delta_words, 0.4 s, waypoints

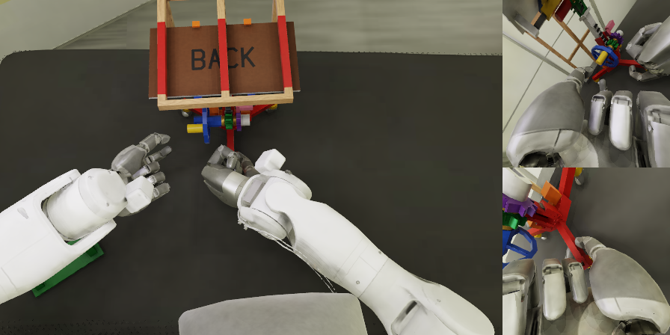R -41 975 355, 2 51 86, 100 -1 -1, 12, tips -45 -81 193, -43 -99 194, -28 -73 100, -8 -77 94, 10 -85 84. L -153 860 334, 72 15 68, -4 98 -18, 25, tips -49 75 194, -47 108 191, -28 77 99, -7 79 94, 11 85 83. Camera 1015, 0 95 32, 100 0 0

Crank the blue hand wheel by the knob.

R right 0 close 12t500500500m500500500 L left 9 up 1 near 7 tipaway 0 open 3t500501500i500500500m500500500r500500500
